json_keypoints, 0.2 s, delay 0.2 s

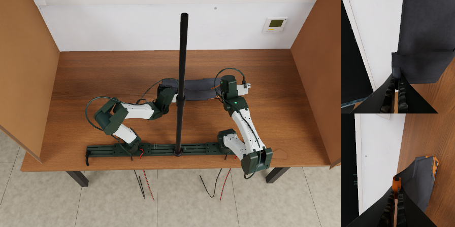R 249 -247 274, 89 -17 -43, -45 -14 -88, 11. L 297 74 181, 96 -1 -26, -26 6 -96, 12. Camera -556 45 1240, 54 0 -84, -1 -100 0
{"right": {"points": [142.5, -226.7, 325.7, 256.0, -245.2, 288.1, 241.9, -249.7, 260.7]}, "left": {"points": [181.3, 75.3, 213.0, 292.8, 74.8, 166.0, 301.2, 73.1, 196.5]}}

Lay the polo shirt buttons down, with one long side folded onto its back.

{"right": {"points": [101.6, -225.9, 273.1, 209.9, -247.1, 224.9, 199.9, -249.6, 207.7]}, "left": {"points": [135.5, 81.2, 187.8, 238.6, 82.7, 125.7, 247.5, 82.5, 143.6]}}
